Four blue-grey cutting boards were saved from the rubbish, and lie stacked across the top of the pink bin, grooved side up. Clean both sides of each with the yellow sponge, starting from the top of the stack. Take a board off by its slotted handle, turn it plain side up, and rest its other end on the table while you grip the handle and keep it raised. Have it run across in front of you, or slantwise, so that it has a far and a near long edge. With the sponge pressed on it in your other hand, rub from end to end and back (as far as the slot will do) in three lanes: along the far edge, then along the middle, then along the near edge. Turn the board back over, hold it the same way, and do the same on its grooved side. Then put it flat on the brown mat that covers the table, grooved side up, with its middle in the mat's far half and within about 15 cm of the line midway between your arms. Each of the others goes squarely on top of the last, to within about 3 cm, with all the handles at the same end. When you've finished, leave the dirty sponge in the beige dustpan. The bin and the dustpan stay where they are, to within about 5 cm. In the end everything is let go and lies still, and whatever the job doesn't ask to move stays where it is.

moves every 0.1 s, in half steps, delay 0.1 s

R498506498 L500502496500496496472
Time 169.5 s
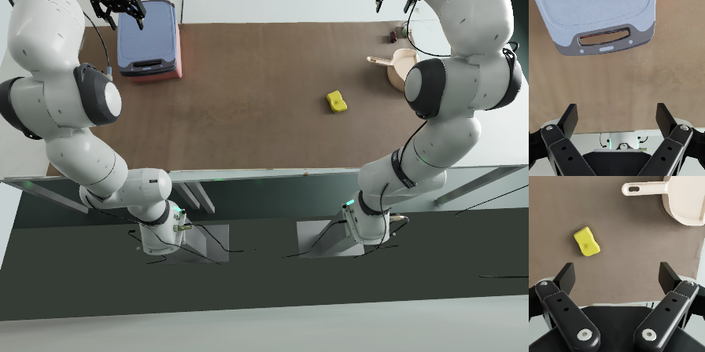C569 R603674461503600492600497493087e600625350 L385684453502599489600498498087e393626341

R496510496 L502504494500492490472
R490526490 L502510484502482478474
R484540486 L504516474502472464489
R474558478502498500500 L504524464508460454500
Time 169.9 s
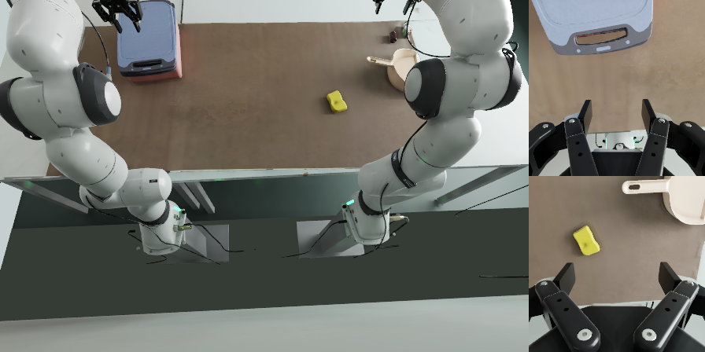C569 R602677460503599490600497493087e600625349 L386685452510599489599490503059e392626340

R468570470 L504526456512454446500
R462578462506496500500 L506530448518450444500
R462580456506494500500 L508530442522448446500
R462582452508492502500 L508536442528448448500
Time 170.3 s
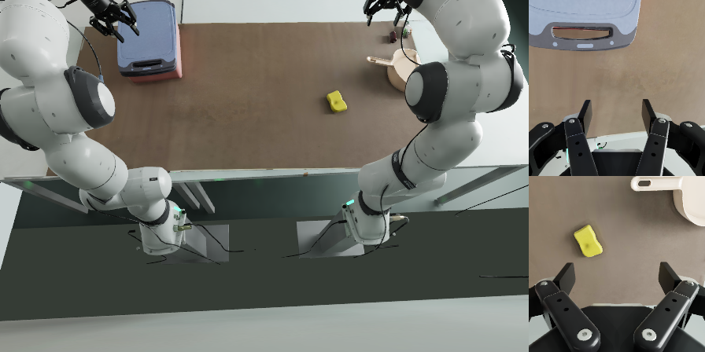C569 R598689458503599490600497496087e600624346 L385689449538592500590463524059e391625333

R464582452508490502500 L510542444530448450500
R464582452508490502500 L508550446532450452500
R464582452508488502500 L506558448534452454500
R466584454508484502500 L500568454536450456500
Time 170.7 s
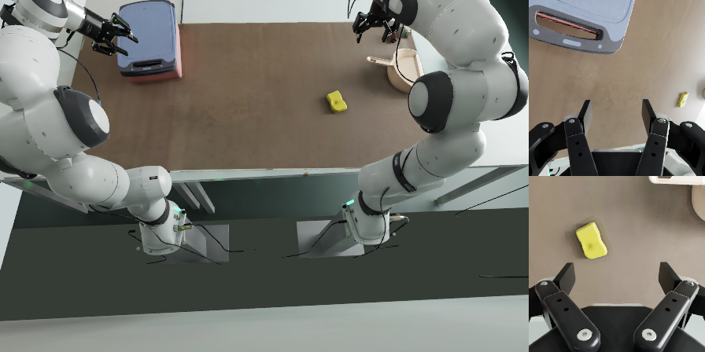C569 R592702453503600491600497501087e600623340 L384696445557578525569438538059e392624319

R466584456508482502500 L496576458538448460500
R468582458508480504500 L490586464536446464500
R468582460508478504500 L488592468536446466500
R468582460510478504500 L486598476534444470500
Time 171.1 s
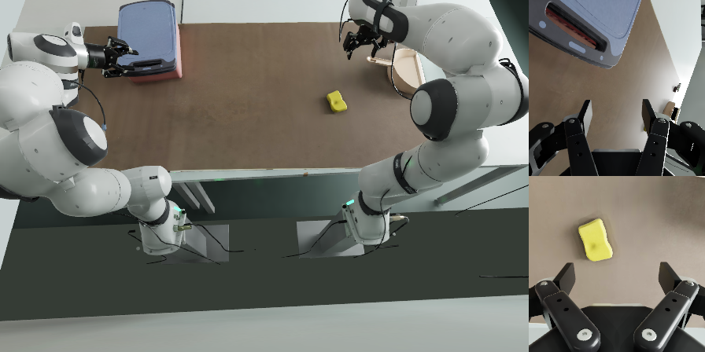C569 R587717447503600493599498511087e599623336 L381712442560556558540417540059e392625310

R468582462510478504500 L484602484534444474500
R468582462510476504500 L484602498530446480500
R470582462508476506500 L482602512528448484500
R472580464508476506500 L482592538522454488500
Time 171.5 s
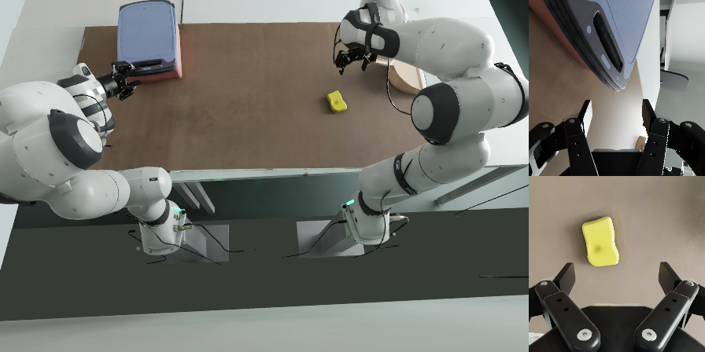C569 R583729443503600496598498520087e599623335 L380725442547538579519408533059e390625312

R472580468508478506500 L480586558516458492500
R474574472508482506500 L486560580510468496500
R474568476506486504500 L492536594506476498500
R478556482504490504500 L496512594504486500500
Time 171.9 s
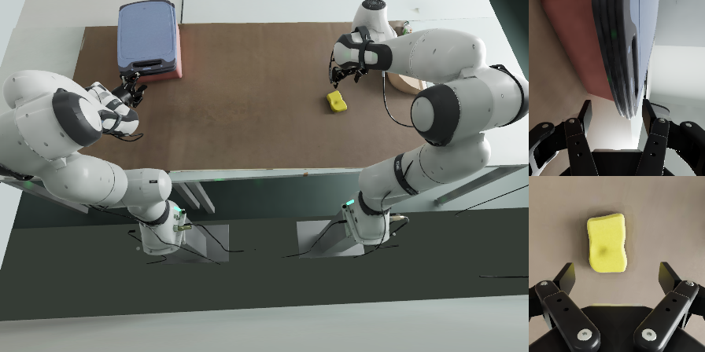C569 R580741439502600498596499529087e599623335 L378736450532532589509405530059e388624325

R480550490504492504500 L502498586502490502500
R484538496504494504500 L500494564502492502500
R486530500502496504500 L498496544500494504500
R488518502 L496498526
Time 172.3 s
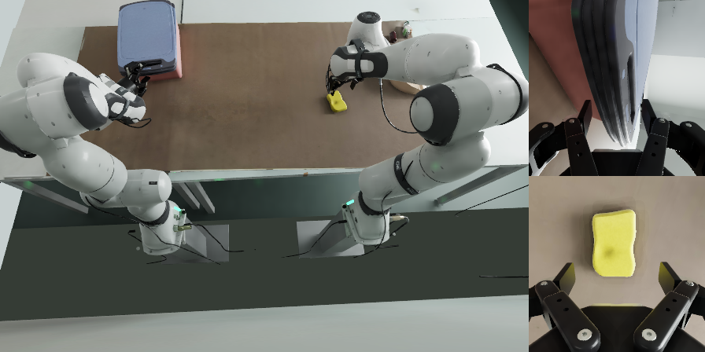C569 R578747437502600499595499531087e598623336 L379736461529531591508405530059e388625334

R490512504 L496498514
R490508506 L496498508
R490506506 L498498506
R490506506 L498498506
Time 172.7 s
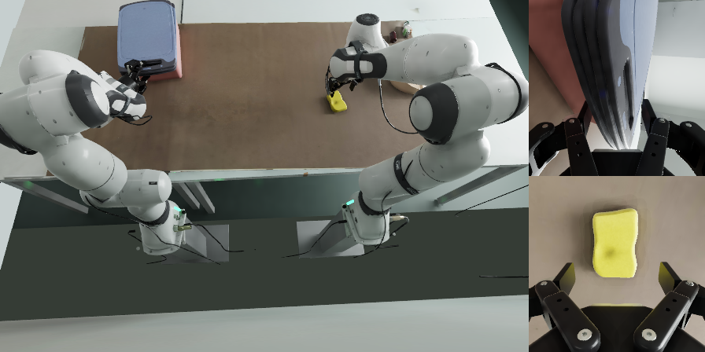C569 R578747436502600499595499532087e598623336 L378736462529531590509405530059e389625335

R490506506 L498498506
R492506504 L500498506
R494506502
R498504502
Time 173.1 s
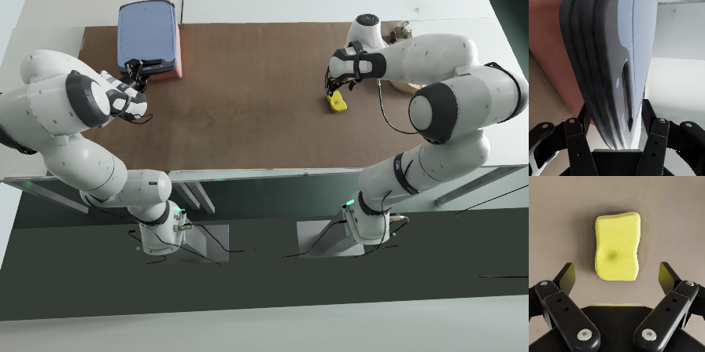C569 R577748437500600500595500533087e598623337 L378735463528531591509405530059e389625335

hold
hold
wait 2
R502500500 L498520498
R502502500 L498540498
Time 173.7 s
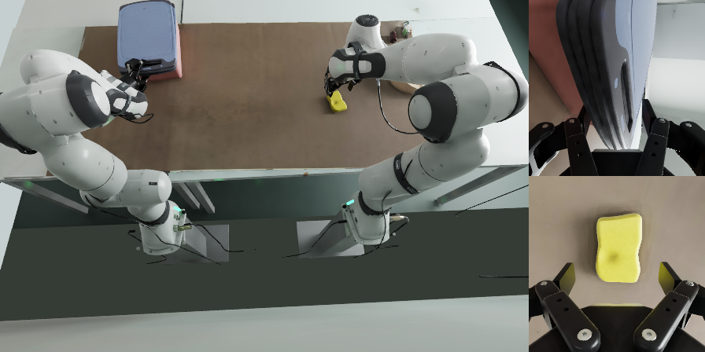C569 R577748437500600500595500533087e598623337 L378736463527532591509405530059e389626337

R502510500 L500560498
R502516500500502500500 L500572500
R504526500500506500500 L494560494
R500500500500500500500 L500500500
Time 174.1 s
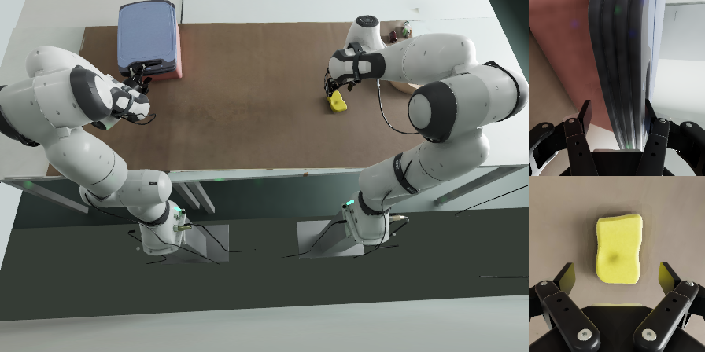C569 R577750437500600500595500532087e598623337 L378741463527531591509405530060e388626340

R500500500 L500500500
R500494500
R500494500
R500494500
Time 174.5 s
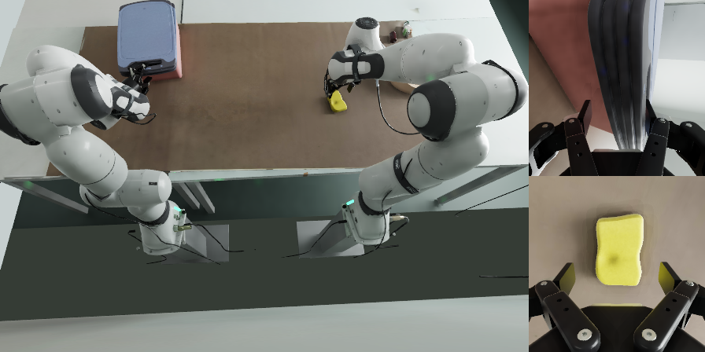C569 R577751437500600500595500533087e598623338 L378741464527531591509405529060e388626341

R500496502 L502518498
R500498502 L502536498
R502506502500502500500 L496544486
R502512502 L488552474498500498500
R502522502500508500500 L474550458496498500500
R504534502500512500500 L460550440494496500500
R504542500500512498500 L440548420494492500500
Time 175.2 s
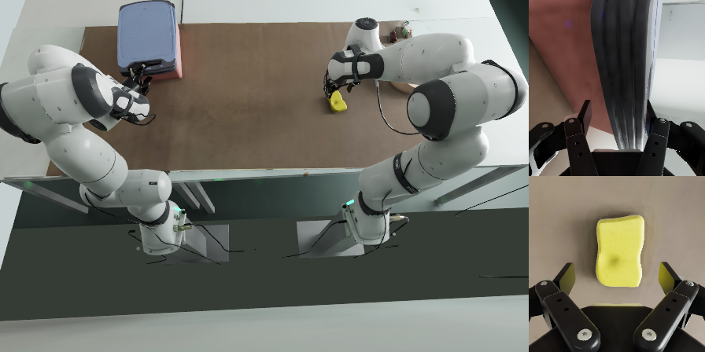C569 R576752437499600500595500532087e598623339 L378741464527528592508404527060e388627342

R506546500500512498500 L428548400492492502500
R506542500500510498500 L422548384492492502500
R506538502500508498500 L422546376490490502500
R506530502500506498500 L432546376490492502500
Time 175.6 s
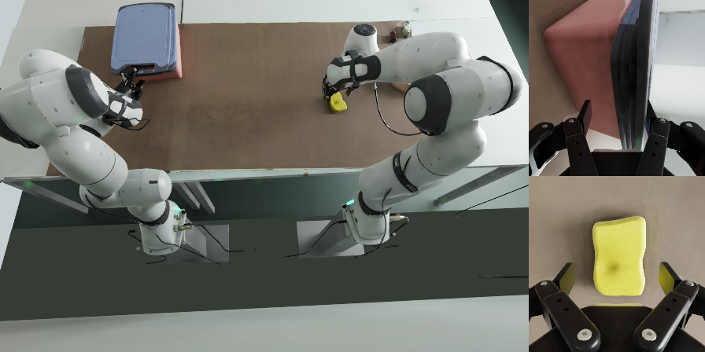C569 R577758437499600500596501529087e597624343 L367741457522527594506404526060e386626339

R500500500500500500500 L500500500500500500500
R500500500 L500500500
L512502508
L506504504
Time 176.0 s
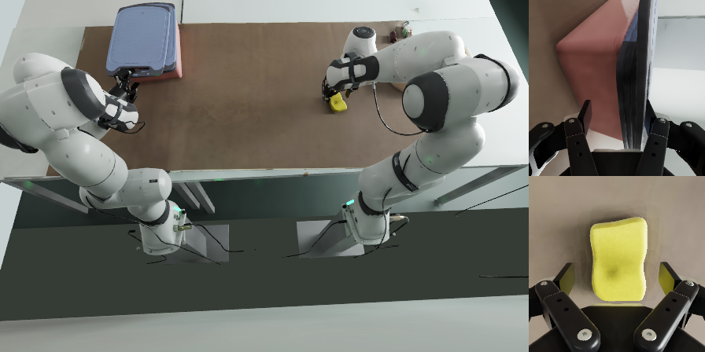C569 R577759437499600500596501529087e597624344 L366741456523527594507404526060e386626338

hold
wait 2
R502498500 L502510496496496500500
R502500500 L504518490494492498500
R502504500500502500500 L500532484492490500500
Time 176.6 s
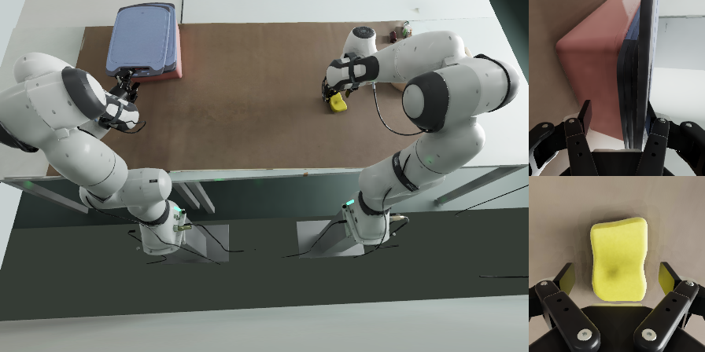C569 R577759437499600500596501529087e597624344 L366741456521527594506404527060e386626338

R504508500 L498544476490490502500
R504512500500504498500 L490546462490494502500
R504516500 L482550448490496502500
R504518500 L472548432490498502500
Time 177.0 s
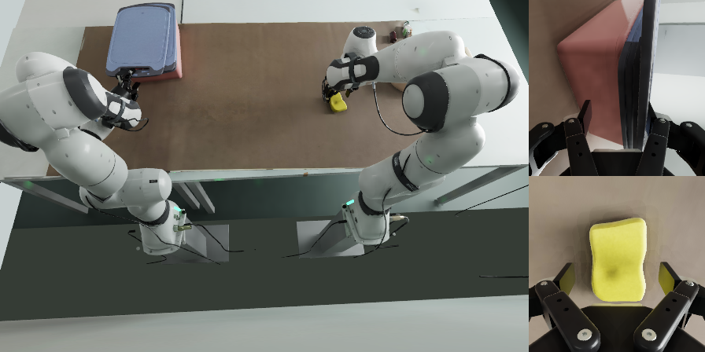C569 R577759438499600500596501529087e597624344 L366741457519527594505404527060e386626338

R504520500 L462548416490498502500
R504520498 L454546402490498502500
R504518498 L450546392490496500500
R500500500500500500500 L500500500500500500500
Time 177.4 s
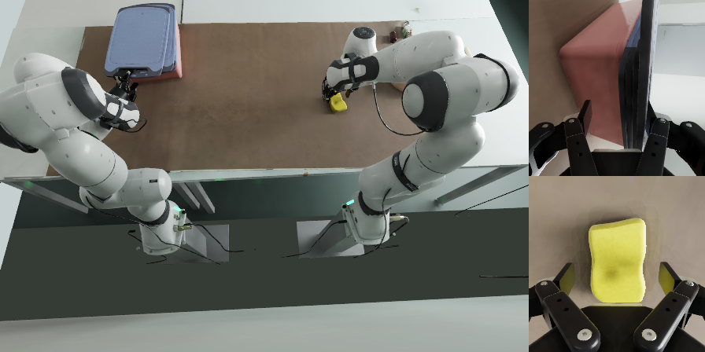C569 R577760438499600500596501528087e597624344 L364741455519527594506404526060e386626338

R500500500 L500500500
L506508502
L500510496
L500506498
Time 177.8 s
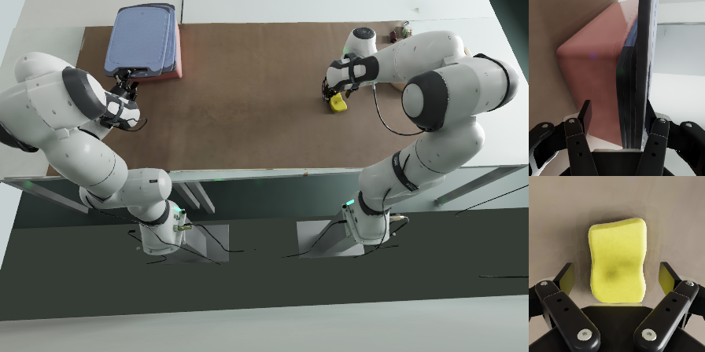C569 R577760438499600500596501529087e597624344 L365741457519527594506404526060e386626338

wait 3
R500502500 L500498478496496500500
R502504500 L500494460494494500500
R502508500500502500500 L502502456492494500500
R502514498500504498500 L502512456490494500500
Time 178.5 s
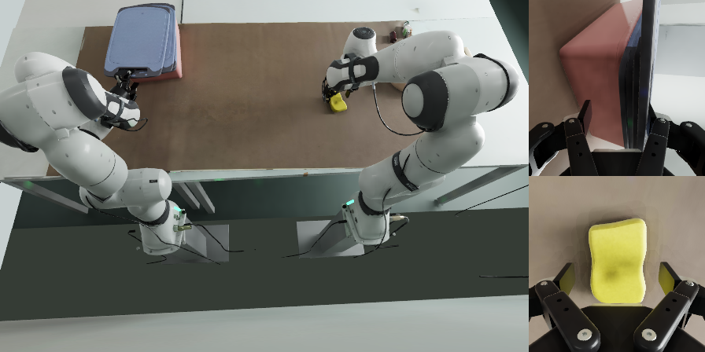C569 R577760438499600500596501528087e597624344 L364741456517529594506404528060e386626338

R502516498 L504524456492496500500
R502518496 L506538456494498500500
R502518498 L496544444
R502518498 L488550432
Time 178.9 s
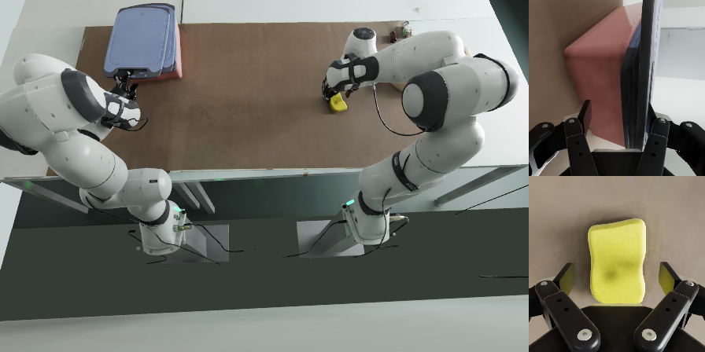C569 R577760438499600501596501528087e597624345 L364741455516529594505404528060e386626336

R502516498 L474550416
R502516498 L464550406492500500500
R502514498 L466552408490500500500
R502514498 L466552406488500500500
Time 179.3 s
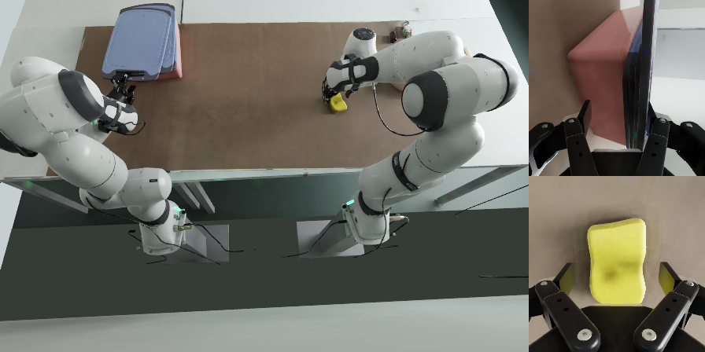C569 R577760437499600501596501528087e597624345 L360741450516526595505403525060e385625335

R502512500 L474550410488500500500
R502510500 L478550414486500500500
R502504500 L484550420486500498500
R504500502 L488550422486500498500
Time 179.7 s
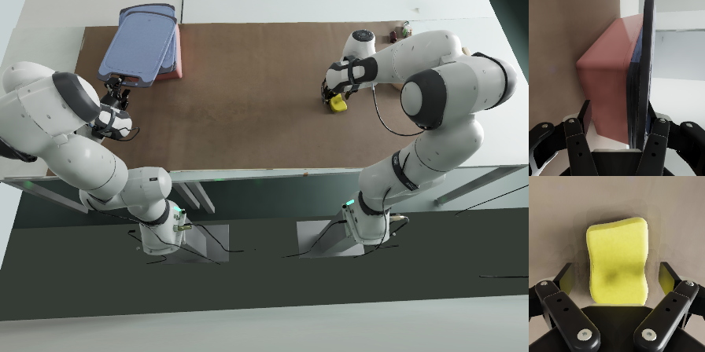C569 R577762437499600500596501527087e596624346 L356741447515526595506403525060e385625333

R504498502 L494550430486502498500
R504496502 L496550430486502498500
R502496502 L494550430486502498500
L494548428486500496500
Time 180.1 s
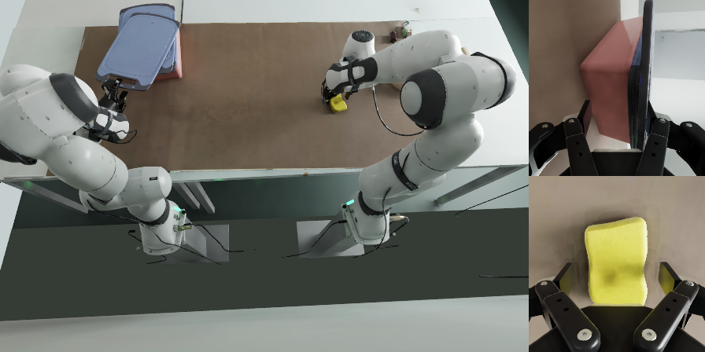C569 R577762437500600500596500527087e596624346 L354741445516526595507403525060e384625332

L494548430486500496500
L498548434486500496500
L502548438486500496500
L504548440486500496500
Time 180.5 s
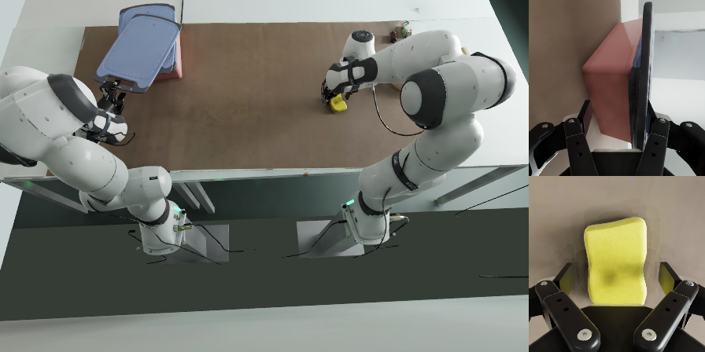C569 R577762437500600500596500527087e596624346 L353741443515526595507403525060e384625331

L506550442486500496500
L506550442486500496500
L506548442486500496500
L506548442486500496500
L506548442486500496500
L500518468492498498490
L492486492498498498490
L490480492502502496491
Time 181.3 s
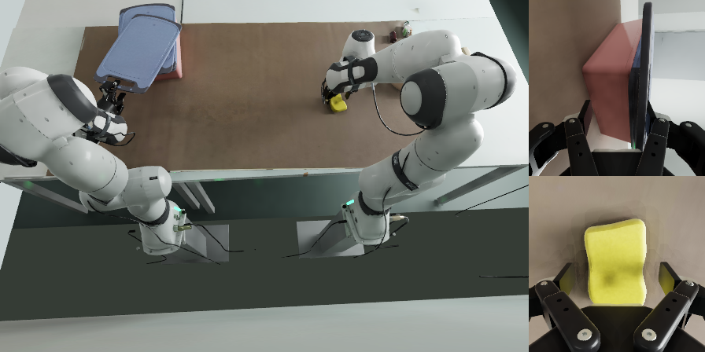C569 R577762438500600501596500527087e596624346 L353740443515525596507403524050e384625331

L492484490504506492500
R500498498498500500460 L498486500512516490500
R500498498498500500460 L504490510520524490500
R500498498498500500460 L514494518528528490500
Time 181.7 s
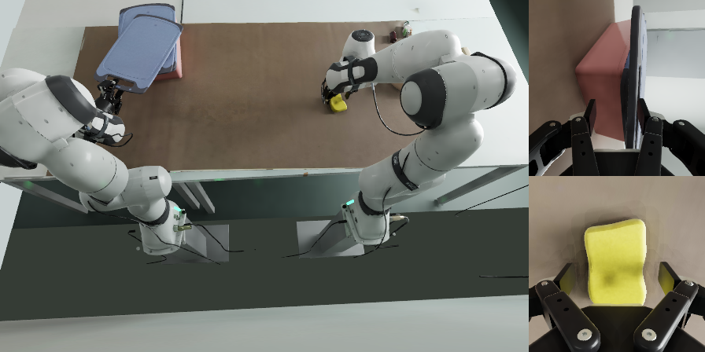C569 R577762438500600501596500527062e596624346 L353736444521517596506401516050e383626334

R500498496498500500460 L522502522530528488500
R500500496498500500460 L528502520526524492500
R500500498500500500460 L528498514520520494500
R500500498500500500460 L522490504512514496460
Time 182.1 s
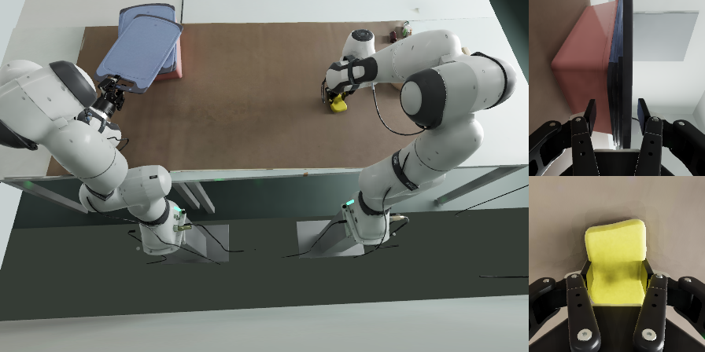C569 R577762438500600500596500527051e596624346 L356737448529504596502400504050e380628343

R500500498500500500460 L516480496508508496460
L512478492506506498460
L512484488502504498466
R498480498 L512480486498504498481
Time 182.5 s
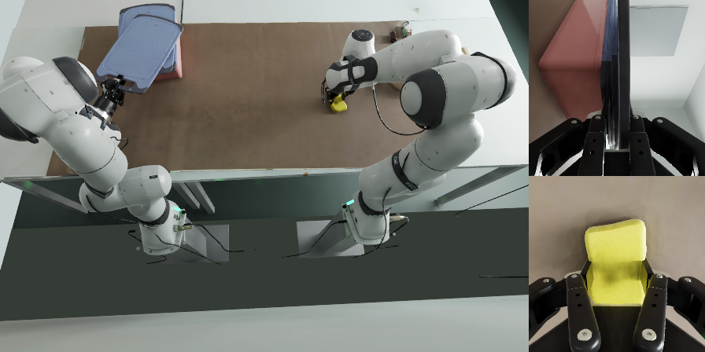C569 R577762438500600500596500527051e596624345 L356733449531499595501400499008e379629346

R498460496 L512476484496502498492
R482422484500516516490 L516440488494506498492
R466392474498532532490 L522406492494510498492
R440394450498550548490 L536368504492520500492
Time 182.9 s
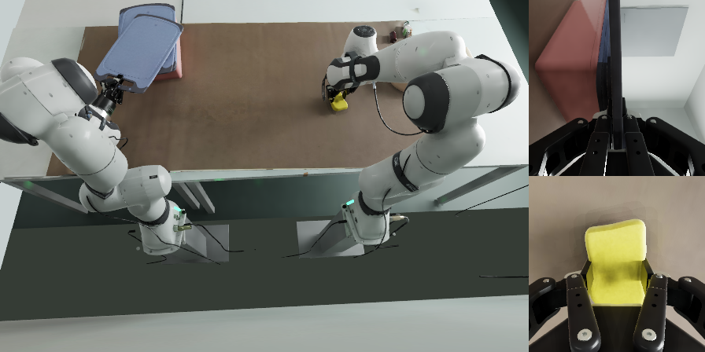C569 R576754436495600499598505520051e598623339 L356732449531502595502400502008e380628341

R424406432498558558490 L550338514492528500492
R416438418500550552490 L566326516486542504492
R416464410500542542490 L578324510482552508492
R432482424500528528490 L580328498478558514492
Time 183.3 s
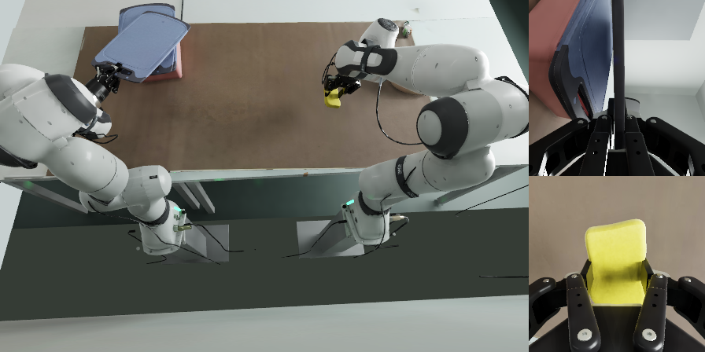C569 R564742427470595501595530494051e601622325 L364716453548514587506401512008e385625328

R448490444502518518490 L578336486476560518492
R470496472504510510490 L578346472472556524492
R482500490504506506490 L580354464470554528492
R490502500504506506490 L588360454470552532492
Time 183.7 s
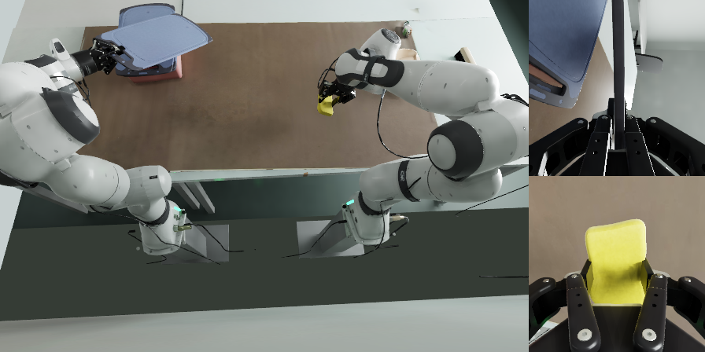C569 R559740419465594502593535489051e603623316 L375697452568535564526406524008e389624318

R490504504504506504490 L592364448470548538492
R490504504504506504490 L598372442468538544492
R490504504504504504490 L602378440468530550492
R492504502504504504490 L608388438466518554492
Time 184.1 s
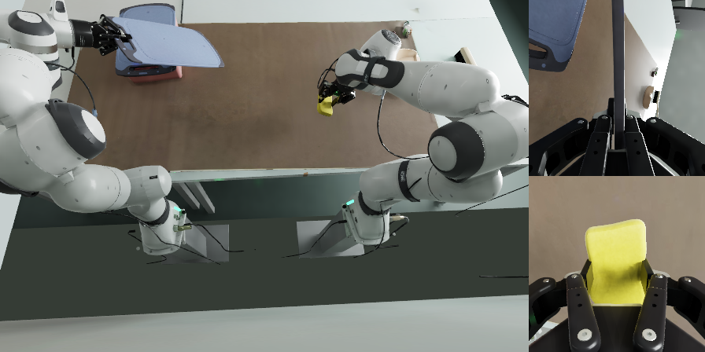C569 R558740420464593503593536488051e603623316 L390682446569561539553420529008e393624312

R494502500 L610396434468506558492
L608410436466492560492
L602420436466480562492
L592430438464466562492
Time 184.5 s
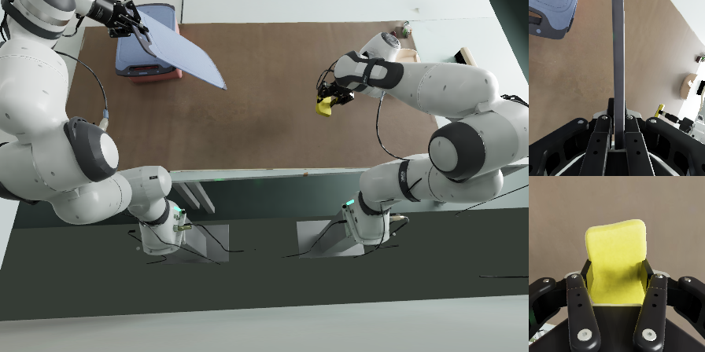C569 R557741420463593504592537487051e604623316 L412670438544587522576451542008e400625306

L580438442464456562492
L562450446460440560492
L548456450456428558492
L526468458450414552492
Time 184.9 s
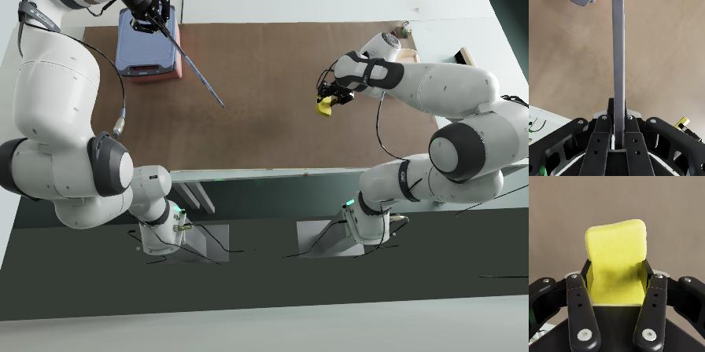C569 R557740420463593505592537487051e604623315 L427666429515598510574482565008e406626308

L510474470446402546492
L490486480444392536492
L474494486442384528492
L460506490444380518492
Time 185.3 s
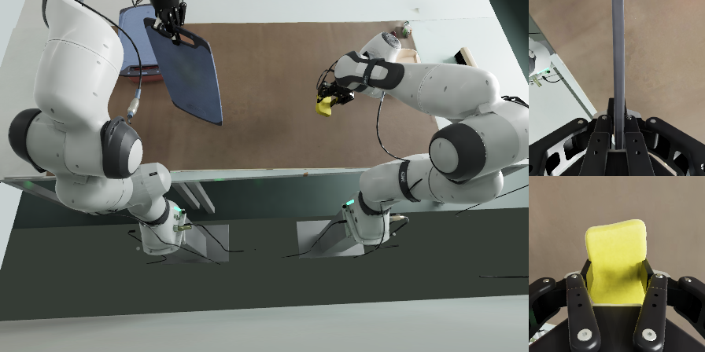C569 R557740420463593505592537487051e604623315 L432667421499598479525521595008e406625323

L452516490444378512492
L454526486446380504492
L462532478448382496492
L468544476452388488492
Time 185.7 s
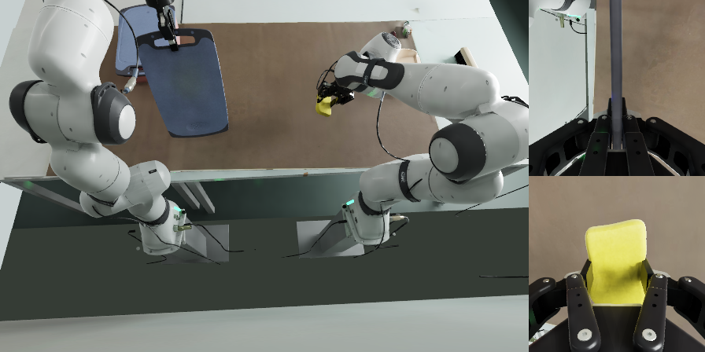C569 R558740420463593505592537487051e604623315 L428674421520588457471547583008e401625335

L474556470454392484492
L484574472458398478492
L494590478462402476492
L506604482466410470492
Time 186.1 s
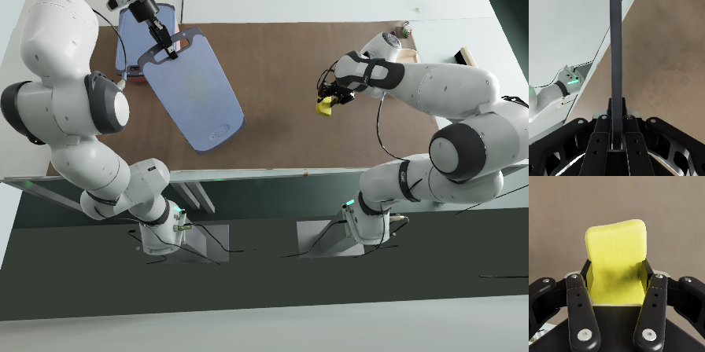C569 R558740420463593505592537487051e604623315 L427684422550574455448567553008e398625336

L514612482468414468492
R482504506 L524618486472422464492
R464506510 L528618490476428462492
R412516528 L528612492480440464492
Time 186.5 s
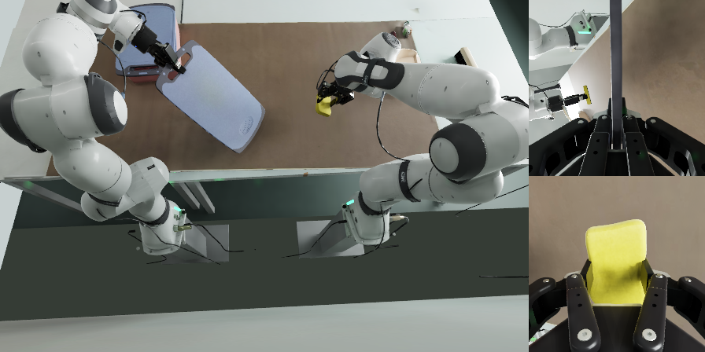C569 R556740419462593505592538488051e603623316 L431704424577556471448583522008e398625334

R368526548 L524602494484450468492
R324550564 L516588494490464474492
R298574576496502496490 L508578496494476478492
R312588576494502496490 L504562496496486484492
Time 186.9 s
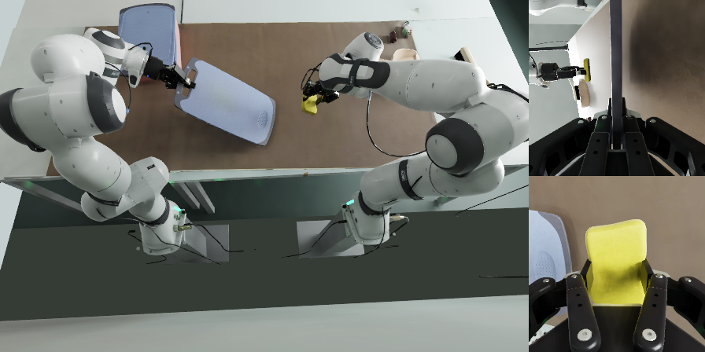C569 R536742423462592507592539490051e599623326 L434722424588545486455589507008e396625336

R334594572492502498490 L502552498496492488492
R378580562492504498490 L500540498498496494492
R412560552494504500490 L498534498
R444534538 L498520496
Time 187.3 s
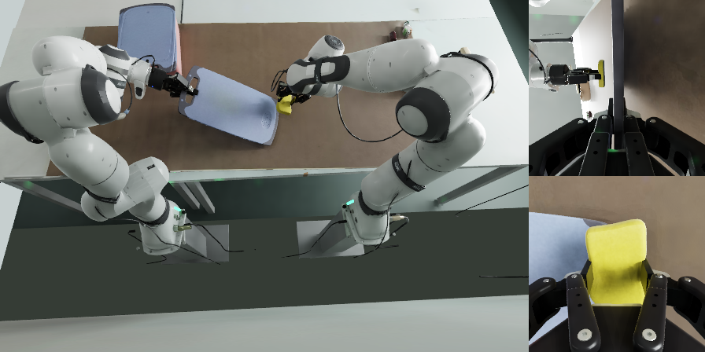C569 R516754431463593504592537489051e589625344 L434730424591540488460592505008e392626341

R464516526 L500508494
R476506516 L498504494
R480504512 L498502494
R482506508 L498502494
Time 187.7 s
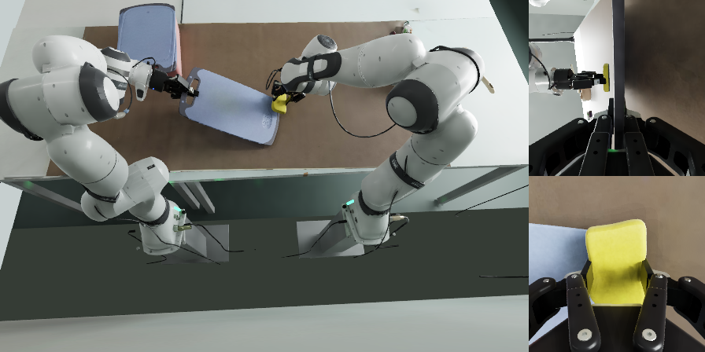C569 R514754432463593504592538488051e586626349 L435730424591539488461592505008e391627342

R486508508 L498502494
R492510508 L498502494
R498510508 L498502494
R502508508 L498502494
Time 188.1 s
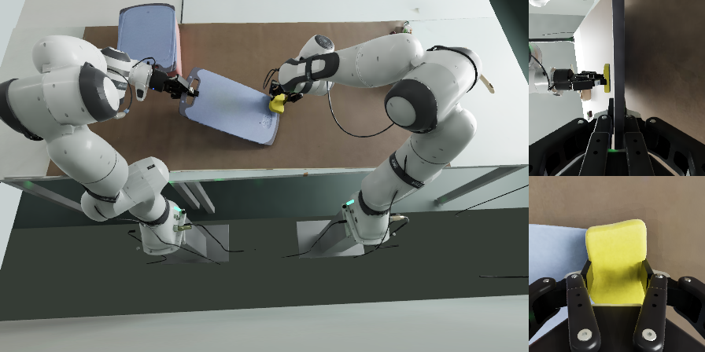C569 R512755433463593504592538487051e586627350 L435730424591539488461592505008e392627342

R504504506 L498502494
R504500504 L498502494
R504498500 L498502494
R502496498 L498502496
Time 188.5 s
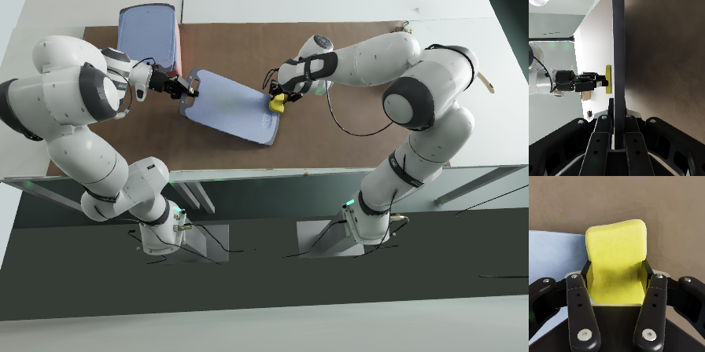C569 R512755434463593504592537487051e585627351 L434731424591539488461592504008e392626342

R500498496 L498502496
R500498496
R502498496
R502498498
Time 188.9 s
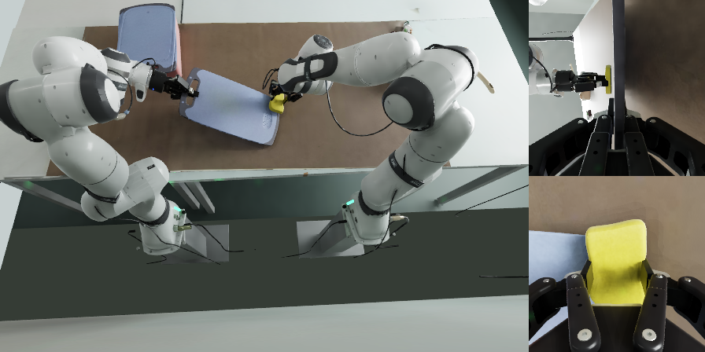C569 R512755434463593504592537488051e585627351 L435730423591540489460592505008e392626341

R502498498
R502498498
R502498498
R502498498
R502498498
R502498498
R502498498
R502498498
R490522484498508500490
R480548472494516502490
R478550474494512500490
R478546482496504500490
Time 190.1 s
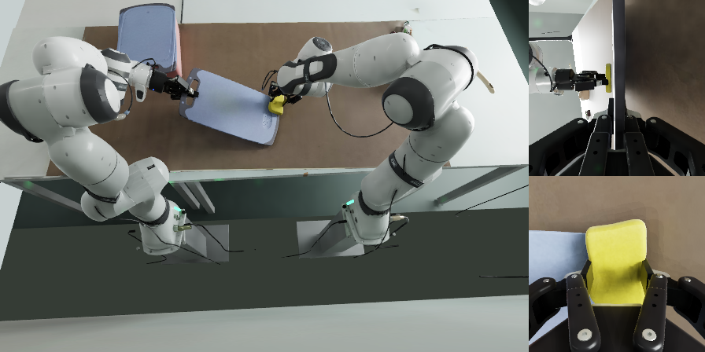C569 R511758431464593505592536483051e584627351 L434731423591541489460591505009e392626341

R444524502
R410510512494498502490
R350490528494498502490
R302474542494498502490 L502496500
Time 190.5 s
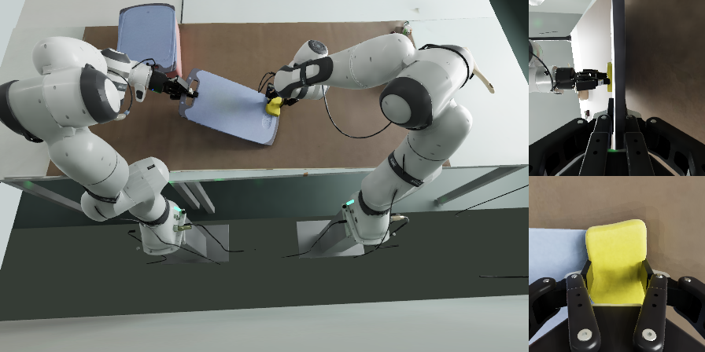C569 R502755433464593505592536483051e581629354 L434731423590541489459591505009e392626341

R256460554494498502490 L504496500
R230456562496498502490 L506496500
R224456564 L506496500
R232458566498500500490 L506496500
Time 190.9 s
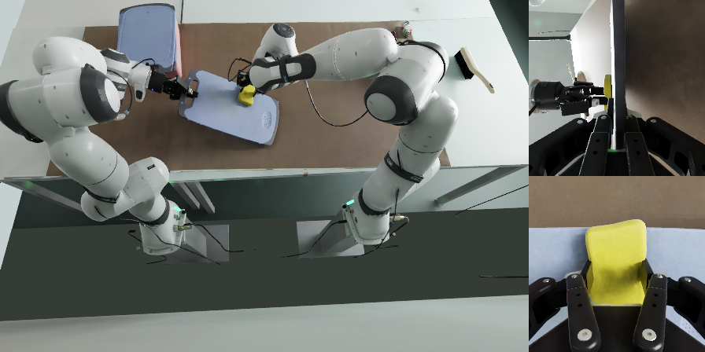C569 R472742439463593506591537483051e573635360 L433731423590541489459591504009e392626341

R270466556 L506496500
R304474544498500498490 L506496500
R392500516496496496490 L506496500
R466522492494494496490 L506496500
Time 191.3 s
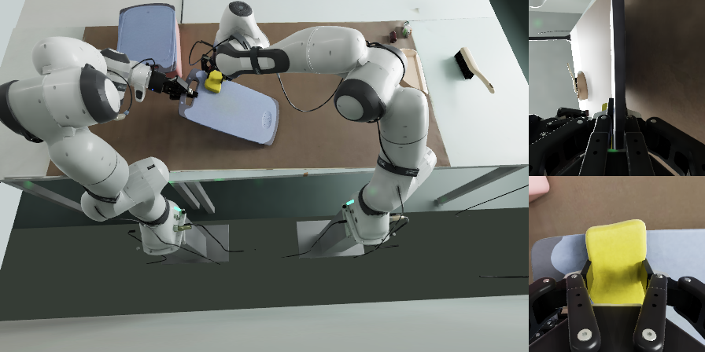C569 R444732444464593505591537482051e561644366 L434731423590541489459591504009e392626341

R558552468494494496490 L506496500
R626566446494494494490 L506496500
R694592430496494494490 L504496500
R740614416496494494490 L500496502
